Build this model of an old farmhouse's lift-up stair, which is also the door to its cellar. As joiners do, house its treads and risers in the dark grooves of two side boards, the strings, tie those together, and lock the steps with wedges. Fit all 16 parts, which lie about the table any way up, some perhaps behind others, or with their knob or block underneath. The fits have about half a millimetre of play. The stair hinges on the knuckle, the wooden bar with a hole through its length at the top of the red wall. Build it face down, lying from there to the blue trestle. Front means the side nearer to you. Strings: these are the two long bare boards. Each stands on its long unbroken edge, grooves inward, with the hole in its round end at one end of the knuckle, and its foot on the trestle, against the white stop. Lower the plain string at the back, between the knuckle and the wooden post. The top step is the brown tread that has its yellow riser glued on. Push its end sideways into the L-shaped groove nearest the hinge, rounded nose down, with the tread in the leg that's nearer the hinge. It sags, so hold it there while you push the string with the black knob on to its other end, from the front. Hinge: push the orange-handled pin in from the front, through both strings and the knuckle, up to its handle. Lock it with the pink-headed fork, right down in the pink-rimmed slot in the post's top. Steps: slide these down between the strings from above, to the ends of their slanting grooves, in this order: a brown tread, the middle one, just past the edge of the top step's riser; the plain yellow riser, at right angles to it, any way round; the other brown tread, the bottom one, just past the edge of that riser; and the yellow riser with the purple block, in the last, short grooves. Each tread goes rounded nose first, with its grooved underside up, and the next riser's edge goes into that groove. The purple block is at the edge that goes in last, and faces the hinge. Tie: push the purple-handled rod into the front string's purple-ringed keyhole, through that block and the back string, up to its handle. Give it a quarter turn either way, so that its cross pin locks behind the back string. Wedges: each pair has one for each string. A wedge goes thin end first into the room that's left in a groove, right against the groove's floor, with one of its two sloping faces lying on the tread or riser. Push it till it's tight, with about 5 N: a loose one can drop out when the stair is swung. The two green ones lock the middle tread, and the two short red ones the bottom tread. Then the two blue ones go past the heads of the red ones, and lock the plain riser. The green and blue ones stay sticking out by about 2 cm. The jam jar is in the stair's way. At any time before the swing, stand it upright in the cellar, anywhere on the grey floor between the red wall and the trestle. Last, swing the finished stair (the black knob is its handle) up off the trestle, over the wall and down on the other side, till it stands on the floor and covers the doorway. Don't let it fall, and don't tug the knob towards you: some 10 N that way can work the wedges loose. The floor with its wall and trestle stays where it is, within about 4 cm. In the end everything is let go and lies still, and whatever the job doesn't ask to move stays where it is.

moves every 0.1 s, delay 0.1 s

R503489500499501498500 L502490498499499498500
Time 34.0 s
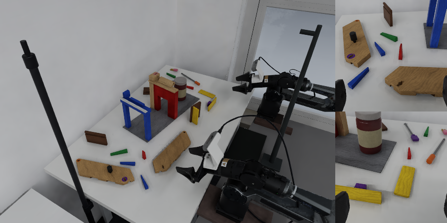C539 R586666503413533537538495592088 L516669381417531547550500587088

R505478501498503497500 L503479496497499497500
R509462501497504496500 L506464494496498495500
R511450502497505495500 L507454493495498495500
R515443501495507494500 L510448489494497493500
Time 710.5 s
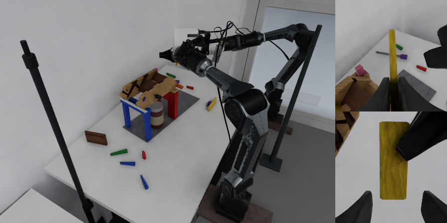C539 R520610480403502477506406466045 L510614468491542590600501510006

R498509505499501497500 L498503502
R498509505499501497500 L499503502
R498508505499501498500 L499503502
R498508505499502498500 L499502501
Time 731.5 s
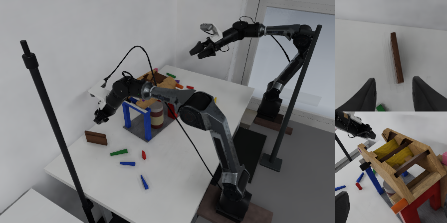C539 R530619486414534463472528592088 L438659423445581522534497594032

L494486501498502507500
L494486501498502506500
L494486501498502507500
L494486501498502507500
L495486500498502506500
L495486501498502506500
L495486501498502506500
L495486500498502507500
L494486500498502507500
L495487500498502506500
L495487500498502506500
L495486500498502506500
L495486500498502506500
L495487500498502506500
L495487500498501506500
L495487500498501506500
L494486500498502506500
L495487500498502506500
L495487500498502506500
L495487500498501506500
L495487500498502506500
L495487500498502506500
L495487500498502506500
L495487500498502506500
L495487500498502506500
L495487500498501506500
L495487500498501506500
L495487500498502506500
L495487500498502506500
L495487500498502506500
L495487500498502506500
L495487500498502506500
L495487500498501506500
L495487500498501506500
L495487500498502506500
L495487500498502506500
L495487500498502506500
L495487500498502506500
L495487500498502506500
L495487500498501506500
L495487500498501506500
L495487500498502506500
L495487500498502506500
L495487500498502506500
L495487500498502506500
L495487500498502506500
L495487500498502506500
L495487500498501506500
L495487500498501506500
L495487501498501506500
L495487501499502506500
L496487501499502506500
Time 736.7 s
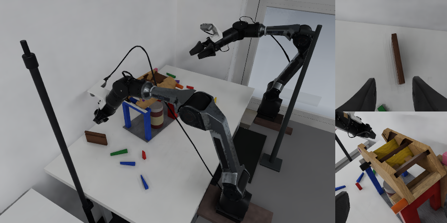C539 R530619486414534463472528592088 L437659422445581522534498594032

L496488501499501505500
L496488501499501505500
L496488501499501505500
L496488501499501505500
L496488501499501505500
L496488501499501505500
L496488501499501505500
L496488501499501505500
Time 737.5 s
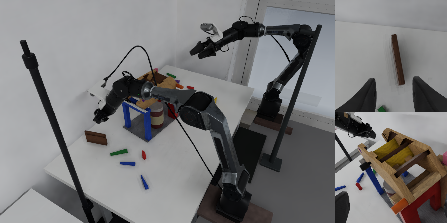C539 R530619486414534463472528592088 L437658423444580522535499594032

L497489501499501504500
L498491501500501503500
L499494500
L499495500
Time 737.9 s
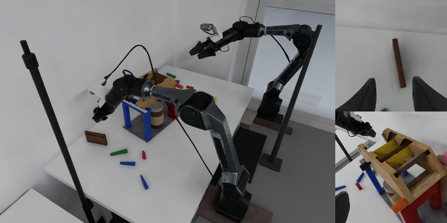C539 R530619486414534463472528592088 L436657423443579521535500594032

L499495500
L500495500
L498510503500499499500
L496525506500497497500
L494538509500495495500
L495532507499496496500
L497531505499496496500
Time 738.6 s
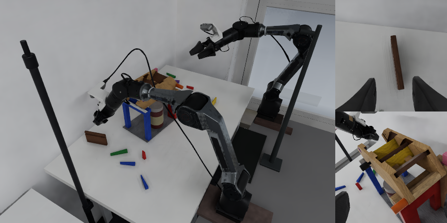C539 R530619486414534463472528592088 L436664425445581520533499595032

L497527505499496496500
L497527505500496496500
L498526504499496496500
L499517502499498498500
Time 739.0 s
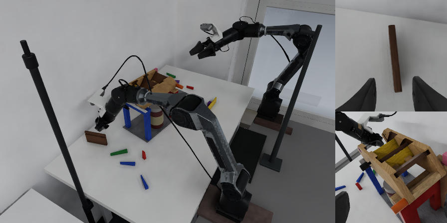C539 R530619486414534463472528592088 L435673426448584517528498596032

L499512501499498499500
L499510501499498499500
L500512501
L500512500499498498500
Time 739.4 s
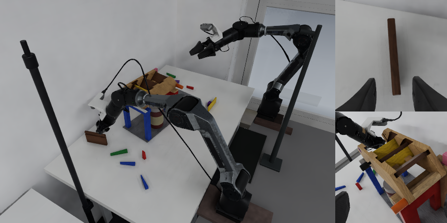C539 R530619486414534463472528592088 L435678427449585515526498597032

L500511500
L500510500
L500510500499499498500
L501508500
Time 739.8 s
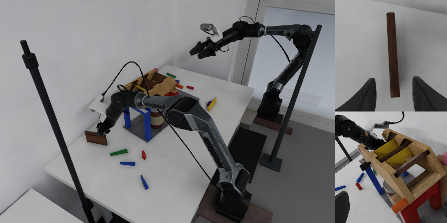C539 R530619486414534463472528592088 L435681428450585515525498597032

L501506499
L502503498
L502501498
L501501498
